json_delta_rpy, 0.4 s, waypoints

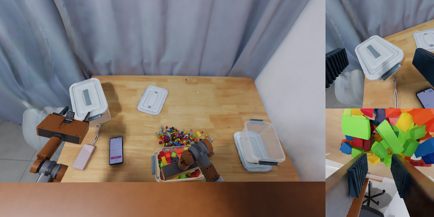R 228 -72 148, 6 2 -100, 31 -95 0, 30. L 460 400 313, 93 2 -37, -11 -94 -33, 88. Base. Camera 64 -2 920, 56 0 -83, 0 -100 0

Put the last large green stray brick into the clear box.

{"right": {"position": {"x": 129.4, "y": -72.9, "z": 12.8}, "rotation": {"roll": 1.4, "pitch": 0.1, "yaw": 11.7}, "grip": 0.34}, "left": {"rotation": {"roll": 0.0, "pitch": -0.1, "yaw": -0.1}}}
